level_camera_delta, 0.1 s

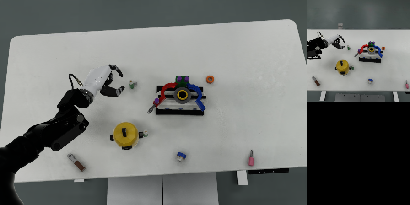R 421 699 216, -80 59 11, 18 5 98, 27, tips -42 126 188, -45 173 205, -49 122 152, -69 128 142, -89 134 133. L -109 880 354, 77 61 19, -13 -14 98, 34, tips 37 94 198, 41 163 211, 44 111 155, 65 115 148, 87 119 142. Camera 959, 0 95 30, 100 0 0

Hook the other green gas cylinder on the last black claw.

R500500500500500500504t500500500i500500500m500500500r500500500l500500500 L502507499495496494505t500500500i500500500
